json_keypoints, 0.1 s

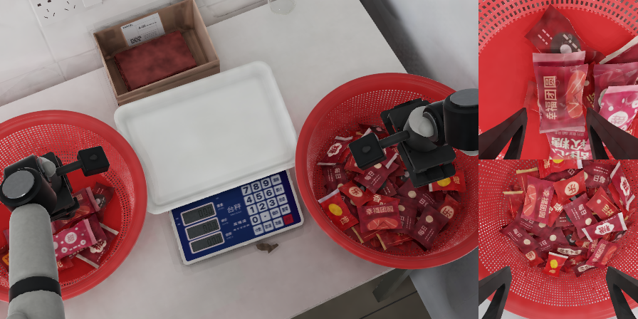R 337 -273 196, 1 -1 -100, 99 -11 1, 84. L 562 262 61, -1 -10 -99, -100 -2 1, 53. Camera 48 159 1181, 37 -17 -91, -42 -91 0
{"right": {"points": [336.1, -272.6, 315.8, 285.2, -267.7, 195.4, 388.9, -279.3, 196.3]}, "left": {"points": [562.8, 273.6, 180.8, 525.3, 261.0, 61.7, 598.6, 262.2, 61.1]}}

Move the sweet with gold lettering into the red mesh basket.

{"right": {"points": [336.1, -272.8, 315.8, 284.8, -267.6, 195.3, 389.3, -279.5, 196.3]}, "left": {"points": [557.1, 278.0, 231.5, 517.3, 265.1, 112.6, 594.2, 266.1, 111.7]}}
